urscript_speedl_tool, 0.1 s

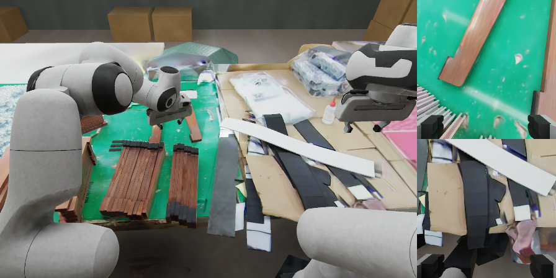R 464 434 565, -1 100 -3, 100 2 7, 78. L -166 673 889, -9 99 10, 88 3 48, 78. Camera 800, 1 65 76, 100 -1 0

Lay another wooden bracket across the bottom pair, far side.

speedl(in_tool([0.000, 0.000, 0.000, 0.00, 0.00, 0.00]), a=5) # right
rq_move(1) # right
speedl(in_tool([-0.257, 0.025, -0.057, 0.13, 0.31, -0.89]), a=5) # left
rq_move(1) # left
